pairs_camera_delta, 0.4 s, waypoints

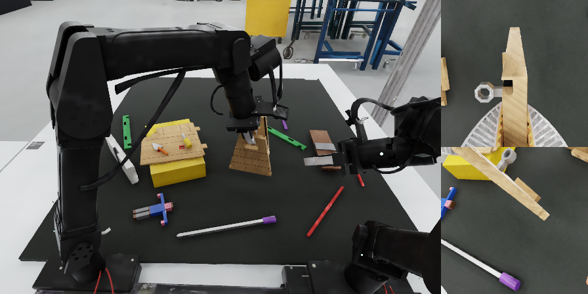R 222 29 537, -70 14 70, 70 -5 71, 89. L 79 -22 588, 30 66 69, -26 75 -61, 12. Camera 563, 0 -76 -65

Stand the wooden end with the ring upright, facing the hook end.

R: position x=-3 y=-2 z=-1 rotation rx=+2.3 ry=-1.8 rz=+0.4 grip=+1 | L: position x=-4 y=+24 z=+12 rotation rx=-8.4 ry=-3.1 rz=+0.7 grip=-12
